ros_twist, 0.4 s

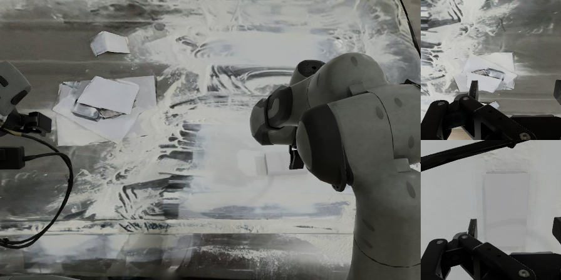R 536 -219 86, 10 2 -99, -99 -9 -10, 87. L 345 362 385, 46 -1 -89, -1 100 -2, 88. Camera -314 -26 1179, 63 1 -77, 2 -100 0

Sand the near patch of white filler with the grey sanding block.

right_twist: {linear: {x: 0.001, y: 0.001, z: -0.007}, angular: {x: 0.00, y: 0.00, z: 0.00}}
right_gripper: {position: 0.088}
left_twist: {linear: {x: 0.000, y: 0.000, z: 0.000}, angular: {x: 0.00, y: 0.00, z: 0.00}}
left_gripper: {position: 0.088}
